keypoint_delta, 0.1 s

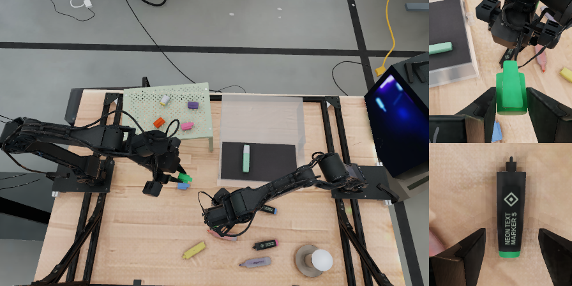R 57 1002 171, -7 99 10, 71 -2 70, 45. L -109 820 250, 65 73 -22, -31 -1 -95, 25. Camera 1032, -1 91 40, 100 1 0

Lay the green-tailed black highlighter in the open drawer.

R501516499506500505493500494 L500500500508500524492499476
